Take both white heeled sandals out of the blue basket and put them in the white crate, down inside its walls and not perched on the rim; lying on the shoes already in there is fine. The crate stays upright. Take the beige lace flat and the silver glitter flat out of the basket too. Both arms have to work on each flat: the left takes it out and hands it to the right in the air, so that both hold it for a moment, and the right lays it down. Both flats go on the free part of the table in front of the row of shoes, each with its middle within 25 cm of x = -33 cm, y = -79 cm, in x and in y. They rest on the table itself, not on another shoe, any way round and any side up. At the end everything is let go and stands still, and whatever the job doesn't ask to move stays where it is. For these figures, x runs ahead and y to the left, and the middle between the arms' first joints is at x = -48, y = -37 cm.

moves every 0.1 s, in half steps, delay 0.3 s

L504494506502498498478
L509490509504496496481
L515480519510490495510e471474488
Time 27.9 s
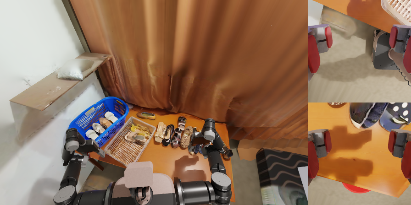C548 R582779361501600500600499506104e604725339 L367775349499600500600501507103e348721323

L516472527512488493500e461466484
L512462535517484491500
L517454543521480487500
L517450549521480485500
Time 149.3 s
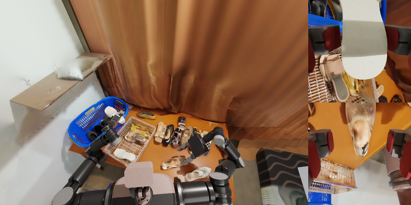C548 R548785348449586490520500402101e629730319 L416738415491574566557449564048e390709334

L545524385483510491490e528510494
L525514417488508495490e522508493
L513506453494506498490e514504497
L505502482e504502498
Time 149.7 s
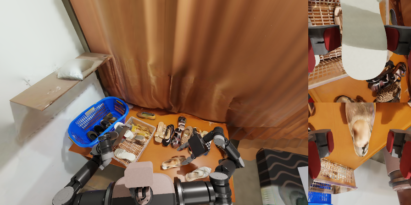C548 R548785348449586490520500402101e629730319 L436748382509586550554454570048e397711333

hold
hold
hold
hold
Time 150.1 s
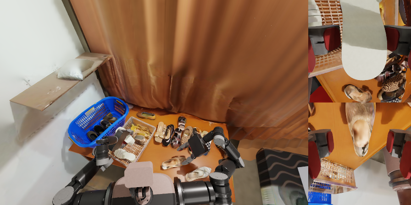C548 R548785348449586490520500402101e629730319 L437749376511587547555455570048e400712333

L506512502498498500490e500506500
L516546505492492500490e504520498
L524588507486484503490e508536495
L525620512484478507490e515548489
L521640515485476509490e517556485
L513646517489478511490e517556481
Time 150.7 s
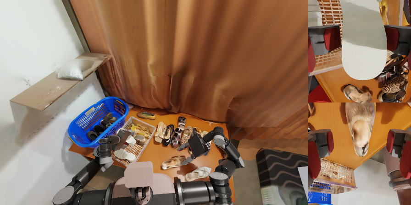C548 R548785348449586490520500402101e629730319 L440756376509589544553458574048e400716332

L505636514493484514490e515550481
L499608512497488512490e513540483
L498566508500494508490e509524489
L498526502e504510496
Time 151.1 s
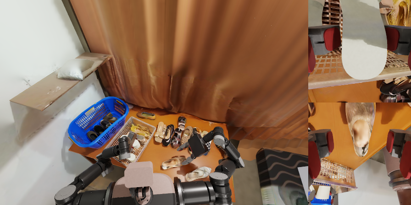C548 R548785348449586490520500402101e629730319 L444784380497593536542469585048e403726329

L498504500
hold
hold
hold
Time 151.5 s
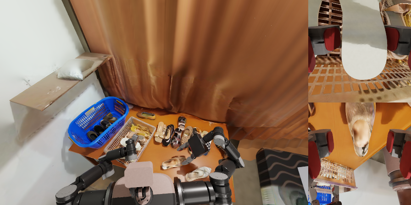C548 R548785348449586490520500402101e629730319 L444796381491593535539471587048e405731327

hold
L502502500
L500504500
L500504500
L502504500e513514489
L500506500e513518487
L502508496
L500506498
L500504500
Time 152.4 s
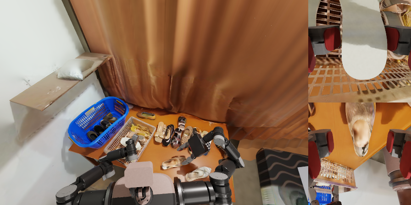C548 R548785348449586490520500402101e629730319 L444797381491593535540471587048e406733326

L500506500
L500506500
L500506500
L500504500e508510493
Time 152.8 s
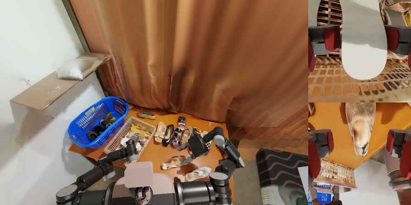C548 R548785348449586490520500402101e629730319 L444798381491593535539471587048e406734325

L500504500e509510491
L502506498
L502506500
L500506500
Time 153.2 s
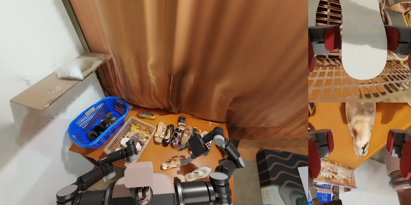C548 R548785348449586490520500402101e629730319 L444799381491593535540471587048e407735324

L500506500
L500506500
L500504500
L500504500
